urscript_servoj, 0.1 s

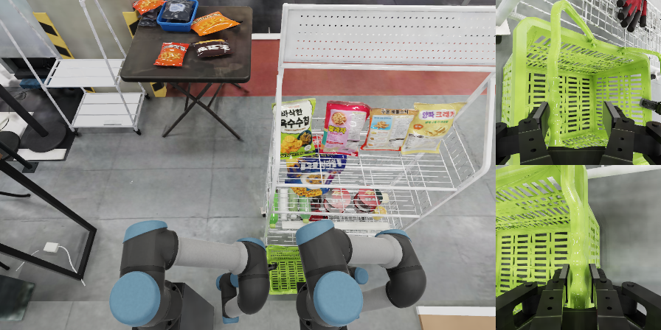R joints -262 36 72 -178 -69 -83, 253 -461 177, 30 36 -88, 2 -93 -37, 18. L joints -264 44 63 -238 -74 -86, 247 -149 266, 35 -59 -73, 2 -77 64, 49. Camera -81 -33 1853, 52 1 -85, 0 -100 -1
servoj([-4.5646, 0.6206, 1.2590, -3.1061, -1.2097, -1.4503]) # right
rq_move(202) # right
servoj([-4.6039, 0.7678, 1.1006, -4.1475, -1.2861, -1.5059]) # left
rq_move(108) # left

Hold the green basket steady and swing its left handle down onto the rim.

rq_move(254) # right
servoj([-4.6039, 0.8040, 1.0580, -4.1143, -1.2816, -1.5031]) # left
rq_move(107) # left
